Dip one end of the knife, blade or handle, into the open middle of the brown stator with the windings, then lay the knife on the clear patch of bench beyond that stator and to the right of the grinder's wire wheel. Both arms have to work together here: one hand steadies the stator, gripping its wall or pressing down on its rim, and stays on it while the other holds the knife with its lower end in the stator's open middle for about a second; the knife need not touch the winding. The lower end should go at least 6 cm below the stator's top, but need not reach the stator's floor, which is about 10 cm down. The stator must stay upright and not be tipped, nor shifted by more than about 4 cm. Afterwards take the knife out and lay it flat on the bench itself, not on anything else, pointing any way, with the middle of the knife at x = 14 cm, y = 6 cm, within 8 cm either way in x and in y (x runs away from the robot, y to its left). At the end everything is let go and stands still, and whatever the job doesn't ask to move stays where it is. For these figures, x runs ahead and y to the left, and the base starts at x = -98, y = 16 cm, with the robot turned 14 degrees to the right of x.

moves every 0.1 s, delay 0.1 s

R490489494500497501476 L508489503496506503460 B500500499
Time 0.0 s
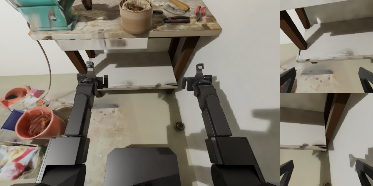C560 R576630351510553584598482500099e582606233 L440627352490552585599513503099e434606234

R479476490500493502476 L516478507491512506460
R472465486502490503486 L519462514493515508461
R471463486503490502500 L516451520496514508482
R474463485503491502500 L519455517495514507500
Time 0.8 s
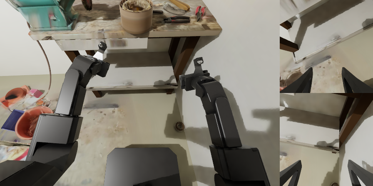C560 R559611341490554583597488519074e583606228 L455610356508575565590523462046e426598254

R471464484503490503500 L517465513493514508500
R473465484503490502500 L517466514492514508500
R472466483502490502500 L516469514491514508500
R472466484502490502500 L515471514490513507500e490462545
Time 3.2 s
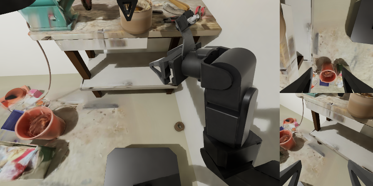C560 R515562315443549566576501565074e577603252 L489559369501600499515499401046e441502312

L498501501
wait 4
B505500498
B510501496
B515502495
B519502495
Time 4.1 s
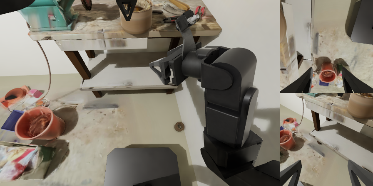C560 R515562316443549566576501565074e577603252 L488559370501600499515499401046e441502312

B520503495
B521503495
B520504494
B520504494
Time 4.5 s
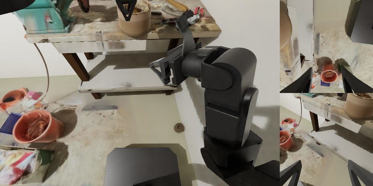C560 R518566314443549566576501565074e580607251 L491563369501600499515499401046e444507311

B520504494
B520504494
B521504495
B521504495
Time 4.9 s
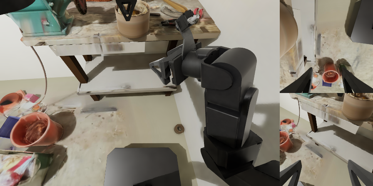C560 R516562314443549566576501565074e578603251 L489559369501600499515499401046e442502311

B521504495
B521504494
B520504494
B520504494
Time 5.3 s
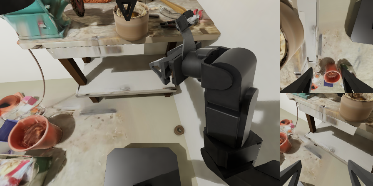C561 R513561313443549566576501565074e574602249 L486558367501600499515499401046e439501310

B520504494
B520504494
B520504494
B520504494
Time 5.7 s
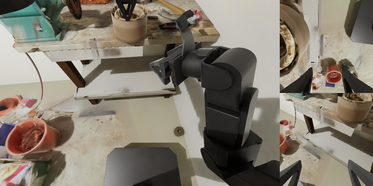C560 R516561315443549566575501566074e578602252 L489558369501600499515499401046e442501311

B520504495
B520504495
B521504495
B521504494
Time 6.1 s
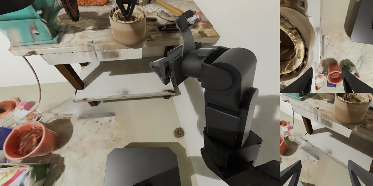C559 R514561316443549566576501565074e576602252 L488558370501600499515499401046e440501312

B521504494
B520504494
B520504494
B520504495
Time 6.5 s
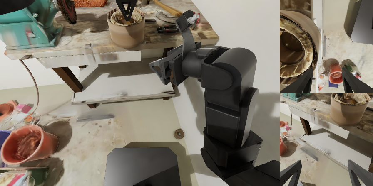C560 R515560315443549566576501565074e576601251 L488557369501600499515499401046e440500312

B520504495
B520504494
B520504494
B520504494
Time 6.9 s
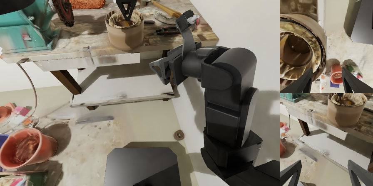C560 R515562315443549566576501565074e577604252 L489560370501600499515499401046e441503312

B520504494
B521504495
B521504495
B521504494
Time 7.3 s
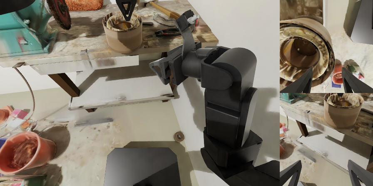C559 R515562315443549566576501565074e576603252 L488559370501600499515499401046e441502313

B520504494
B520504494
B520504494
B520504495
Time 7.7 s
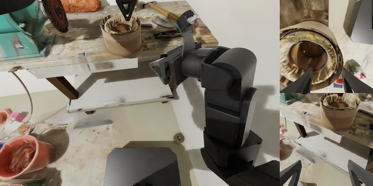C559 R516561317442549565575501566074e578602255 L489558372501600499516499401046e442501314

B520504494
B520504494
B520504494
B520504494
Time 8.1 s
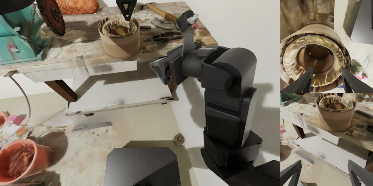C560 R516562314442549565575501566074e578603251 L489559368501600499516499401046e442502310

B520504495
B520504495
B520504495
B521504494
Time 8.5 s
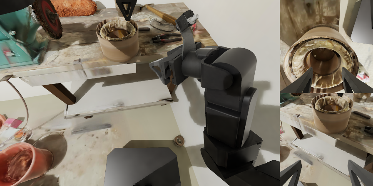C560 R519563310443549566576501565074e581604247 L492560364501600499515499401046e445503307

B521504494
B521504494
B520504494
B520504495
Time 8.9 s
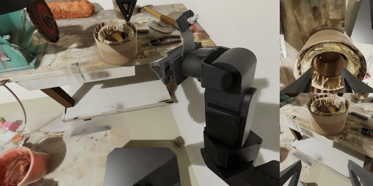C560 R512560317443549566576501565074e574601253 L485557371501600499515499401046e438501313

B520504495
B520504494
B520504494
B520504494
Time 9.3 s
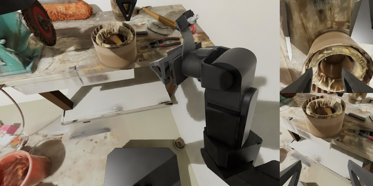C560 R513562315443549566576501565074e575603252 L487559370501600499515499401046e439503312

B520503494
B520503495
B520503494
B521503494
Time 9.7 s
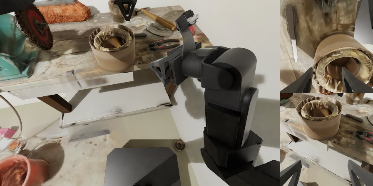C559 R514562316443549566575501566074e576603253 L487559370501600499515499401046e440502312

B521503494
B521503494
B521503495
B520503495
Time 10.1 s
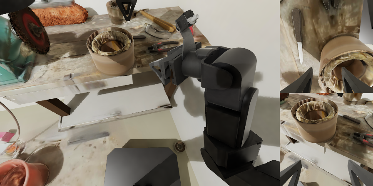C560 R515561316443549566576501565074e577602252 L489558370500600499515499401046e441502313

B520502495
B520502494
B520502494
B521502494
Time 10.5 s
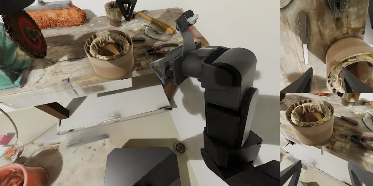C559 R521561318444549566576501564074e582602254 L495558373500600499514499401046e447502316

B521501494
B521501495
B521501495
B521501494
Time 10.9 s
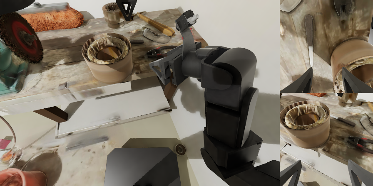C560 R515560314443549566576501565074e577602250 L488558368500600499515499401046e441501310

B521501494
B520501494
B520501494
B520501495
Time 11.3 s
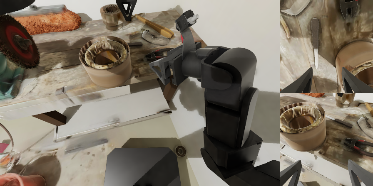C560 R518561313443549566576501565074e580602249 L491558367500600499515499401046e444501310

B520501495
B521501494
B516501496
B511500497
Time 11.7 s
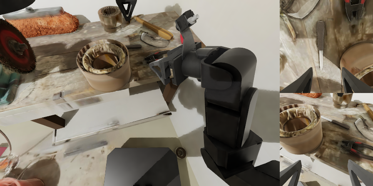C560 R515559318443549566576501565074e577600254 L488556372500600499515499401046e441499314

B506500499
hold
hold
hold
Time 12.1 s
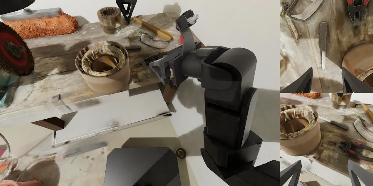C559 R509561316443549566576501565074e571602252 L483558370500600499515499401046e435502313

L499515502
L499530503
L497536502
L497537502e512508503
L499531504e516503503
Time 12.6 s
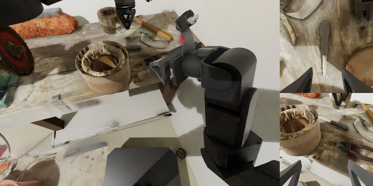C559 R509561316443549566576501565074e571602252 L482568372502600499515499401046e436506314

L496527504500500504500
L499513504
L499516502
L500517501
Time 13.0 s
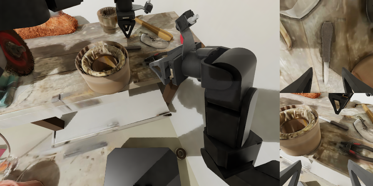C559 R509561316443549566576501565074e571602252 L481577373500600500515500401046e440508315

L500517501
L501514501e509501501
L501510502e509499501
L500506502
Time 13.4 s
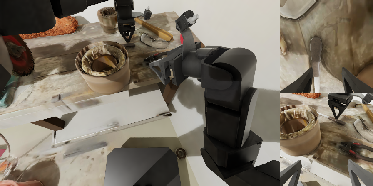C559 R509561316443549566576501565074e571602252 L481583373500600499515499401046e442511315

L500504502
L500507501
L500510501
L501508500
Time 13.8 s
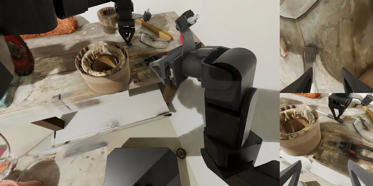C559 R509561316443549566576501565074e571602252 L480585374500600499516499401046e443511315

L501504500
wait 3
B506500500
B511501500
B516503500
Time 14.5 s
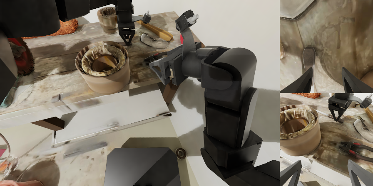C559 R509561316443549566576501565074e571602253 L480587374500600499515499401046e444512316

B519503500
B520504500
B520504500
B520504500
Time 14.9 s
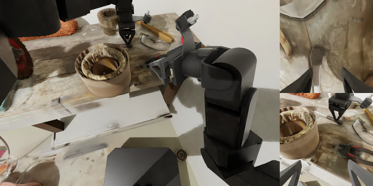C560 R516562316443549566576501565074e578603253 L487588374500600499516499401046e451513315

B515503500
B510502500
B506501500
hold
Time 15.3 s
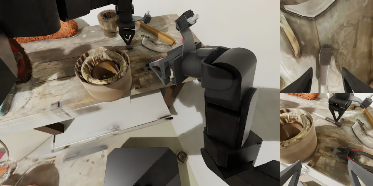C560 R514562314443549566576501565074e576603250 L485588372500600499516499401046e449513313

hold
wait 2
L487502500501501500500
L476503500501503500500
L476502499
